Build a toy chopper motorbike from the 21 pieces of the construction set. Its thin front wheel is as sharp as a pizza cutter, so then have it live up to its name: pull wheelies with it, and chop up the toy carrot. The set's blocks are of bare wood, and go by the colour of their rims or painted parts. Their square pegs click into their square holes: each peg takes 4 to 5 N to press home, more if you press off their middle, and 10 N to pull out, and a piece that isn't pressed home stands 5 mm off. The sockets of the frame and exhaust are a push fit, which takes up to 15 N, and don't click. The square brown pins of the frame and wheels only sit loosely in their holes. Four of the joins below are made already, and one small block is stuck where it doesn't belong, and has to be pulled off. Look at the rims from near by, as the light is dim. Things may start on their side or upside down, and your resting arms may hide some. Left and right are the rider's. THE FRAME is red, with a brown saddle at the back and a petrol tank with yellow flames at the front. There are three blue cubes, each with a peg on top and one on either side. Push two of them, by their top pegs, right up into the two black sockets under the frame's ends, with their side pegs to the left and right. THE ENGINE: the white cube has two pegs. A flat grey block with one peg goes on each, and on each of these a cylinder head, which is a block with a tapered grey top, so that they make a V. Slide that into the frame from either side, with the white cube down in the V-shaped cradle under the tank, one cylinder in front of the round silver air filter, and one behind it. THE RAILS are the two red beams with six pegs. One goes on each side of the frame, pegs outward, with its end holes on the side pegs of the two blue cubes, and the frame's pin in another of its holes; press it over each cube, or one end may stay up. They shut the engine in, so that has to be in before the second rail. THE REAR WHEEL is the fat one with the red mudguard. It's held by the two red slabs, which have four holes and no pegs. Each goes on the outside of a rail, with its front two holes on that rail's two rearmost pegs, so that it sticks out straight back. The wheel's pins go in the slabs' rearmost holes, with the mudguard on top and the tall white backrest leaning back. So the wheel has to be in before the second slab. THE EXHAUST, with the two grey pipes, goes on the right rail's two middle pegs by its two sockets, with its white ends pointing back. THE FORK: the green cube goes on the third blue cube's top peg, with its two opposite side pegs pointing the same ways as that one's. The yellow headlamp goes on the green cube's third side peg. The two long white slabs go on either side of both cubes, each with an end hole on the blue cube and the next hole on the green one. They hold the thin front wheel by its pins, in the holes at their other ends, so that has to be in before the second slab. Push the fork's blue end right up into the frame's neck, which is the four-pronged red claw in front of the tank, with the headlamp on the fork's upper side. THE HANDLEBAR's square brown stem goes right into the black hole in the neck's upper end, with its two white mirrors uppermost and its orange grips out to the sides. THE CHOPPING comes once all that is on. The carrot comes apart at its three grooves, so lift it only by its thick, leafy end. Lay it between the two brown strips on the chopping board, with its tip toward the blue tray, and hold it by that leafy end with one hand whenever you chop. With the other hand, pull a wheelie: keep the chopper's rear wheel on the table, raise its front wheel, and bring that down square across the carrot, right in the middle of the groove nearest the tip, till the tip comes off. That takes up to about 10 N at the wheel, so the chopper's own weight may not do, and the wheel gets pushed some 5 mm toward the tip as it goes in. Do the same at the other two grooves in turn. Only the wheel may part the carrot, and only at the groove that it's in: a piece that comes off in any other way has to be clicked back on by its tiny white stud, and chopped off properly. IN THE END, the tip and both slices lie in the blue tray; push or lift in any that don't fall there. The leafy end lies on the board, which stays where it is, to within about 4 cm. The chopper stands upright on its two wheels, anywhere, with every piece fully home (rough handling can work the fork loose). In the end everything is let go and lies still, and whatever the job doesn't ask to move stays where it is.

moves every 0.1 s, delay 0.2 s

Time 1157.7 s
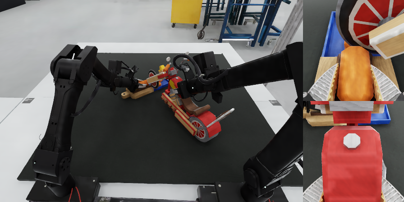C541 R530609392462563567586499551042 L489634437576543549554501416034

R487433517526497513490
R487432518526497514490
R486431519526497514490
R486432519526497514490
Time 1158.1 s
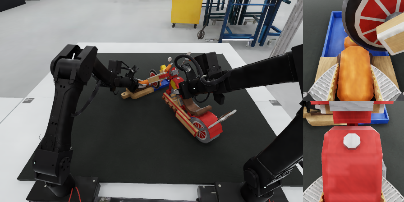C541 R531609391462562568586498550042 L489633437576543549554501416034

R485433519526496514490
R485435518525496513490
R485436519524496513490
R484436518524496513490
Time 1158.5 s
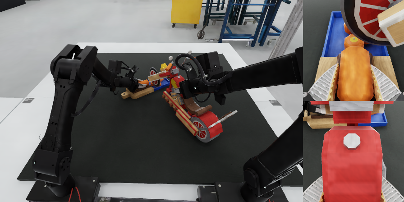C541 R531607391461561569587498550042 L489633437576543549554501416034

R484436518524496513490
R484436518524496513490
R484436518524496513490
R484437518524496513490
R484439518523496512490
R485446518522496511490
R487454517519497510490
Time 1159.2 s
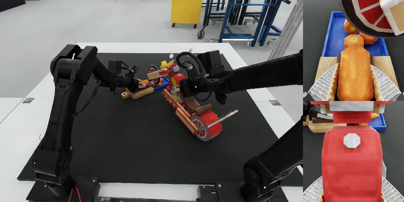C541 R530603391459557572586498550042 L489633437576543549554501416034

R488457516518497509490
R488458516518498509490
R489458516518498508490
R489458516518498508490
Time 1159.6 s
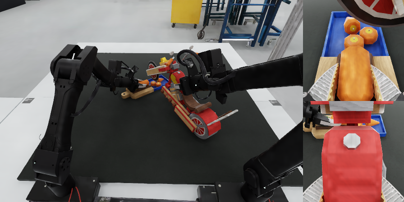C541 R530602392458555572586499551042 L489633437576543549554501416034

R489458516518498508490 L500501500500500500516
R489458516518498508490 L500501500500500500516
R489458516518498508490 L500501500500500500514
R489459516517498508490
R490461515516498508490
R491464514515498507490
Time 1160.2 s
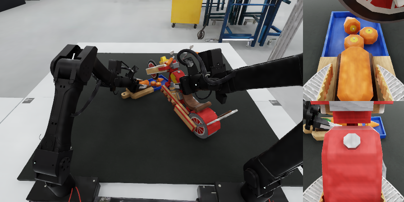C541 R529600392457553573586498551042 L489633437576543549554501416048

R492467513514498506490 L498497499
R493468512513499506490 L497493498
R493468512513499505490 L489484495
R494469512513499505490 L482476492
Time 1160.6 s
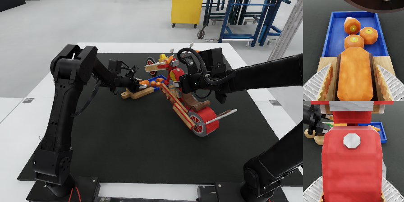C541 R529599393456551574585499552042 L489633437576543549554501416048

R494469512513499505490 L464471485
R494469512513499505490 L450474478495499502500
R494469513513499505490 L445479463488498503500
R494469512513499505490 L448483451483498503500
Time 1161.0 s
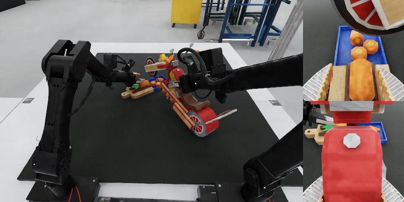C541 R529599393456551574586499552042 L484622437576539551554504416048

R494469512513499505490 L460485434475497503506
R495471512512500505490 L469488422469496503506
R494472511512499505490 L473491413464495502506
R494472510511498505490 L473494409460494502500
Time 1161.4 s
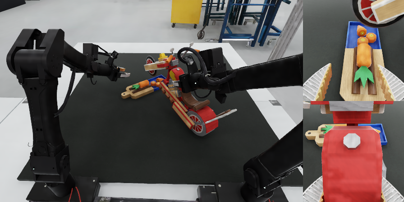C541 R528599393455550574585499552042 L467608427573545552559499419052

R491473508511496504490 L471498406457493501505
R489473507511494504490 L471500403455492500500
R488474505512492503490 L472500399454493498500
R486474504512490503490 L474496398455493497500
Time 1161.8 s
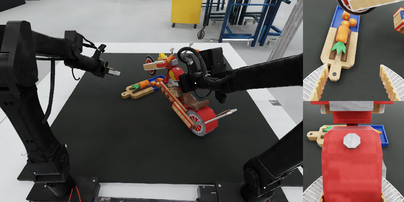C541 R528598393453549573584500554042 L457594403568559543565477428060

R485475503512489502490 L478491401457494495500
R484475502512488502490 L482483405459495493500
R484477501512488502490 L489484421466497492500
R483478500511487501490 L496488434471499492500
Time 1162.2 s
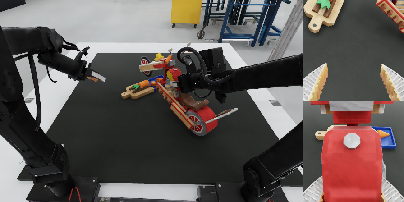C541 R525598391447549570580500560042 L447589380565570529571456445060

R482480498510485501490 L504494452478501493500
R480481496510484501490 L506497466484502494500
R479483494509482500490 L506498476488502496500
R479486492508481500490 L505498482491501496500
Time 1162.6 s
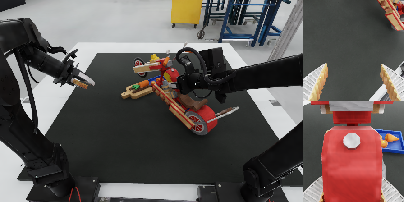C541 R522597389441548566574499567042 L444586369567571520571446455060

R478488491507481499490 L504498484492501497500
R478489490506481499490 L504498485492501497500
R478490490505480499490 L504499485492501497500
R478492490505480499490 L503499486492501497500
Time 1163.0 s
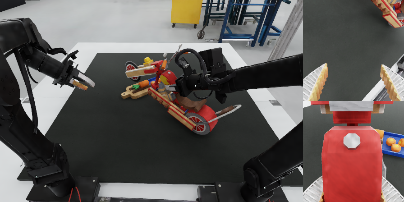C541 R518598385433548556563497578042 L445586367568571518570444456060

R478496488504479499490 L503499486492501497500
R477500486502479499490 L503499486492501497500
R477505484500479498490 L503499486492500497500
R477508483499478498490 L503500486492500497500
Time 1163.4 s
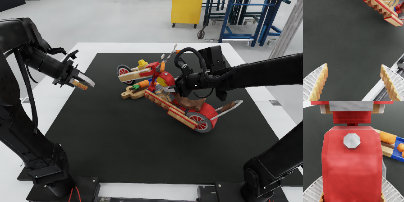C541 R516597382427548549553494584042 L445586367568571517570444455060

R478510482498479498490 L503500486492500497500
R480511482498480498490 L503500486492500497500
R481511482498482498490 L503500486492500497500
R482510483497482498490 L503500486492500497500
